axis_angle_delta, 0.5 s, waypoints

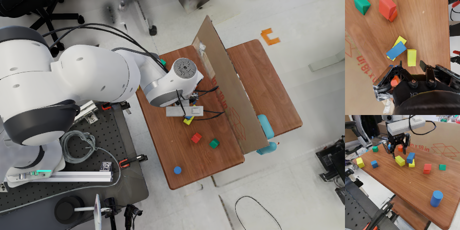R 579 45 46, -1 0 -100, -96 29 1, 63. Camera 447 -238 1029, 8 24 -97, 95 -31 0

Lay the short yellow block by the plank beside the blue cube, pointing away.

position: -0.5 0.3 -2.1; rotation: 0.07 -0.03 1.00 1.6; gripper: 6.3
